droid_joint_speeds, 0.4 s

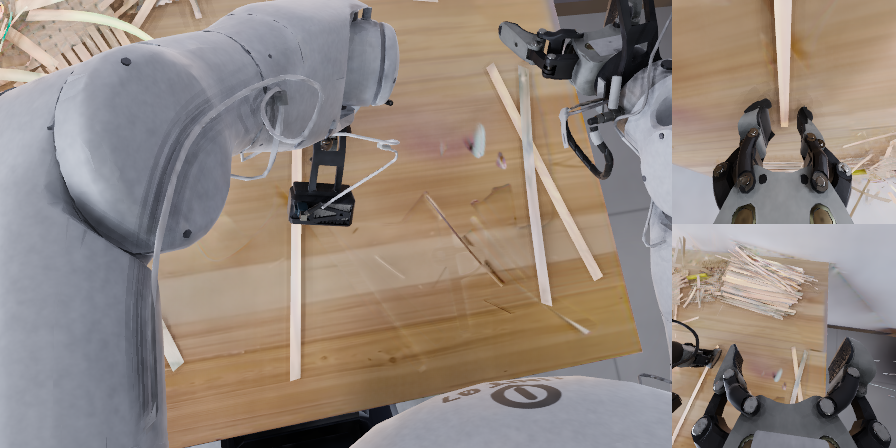R joints -89 -75 91 -127 -74 0 63, 459 -240 204, 82 13 -56, 16 -99 -1, 120. L joints -6 -97 48 -62 116 -32 33, 411 11 13, 0 0 -100, 18 98 0, 33. Camera 181 160 857, 14 -20 -97, -17 -97 18

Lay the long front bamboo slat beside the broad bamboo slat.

[0.00, 0.00, 0.00, 0.00, 0.00, 0.00, 0.00, 0.00, -0.23, 0.37, -0.10, -0.63, -0.18, -0.21, -0.33, 0.66]
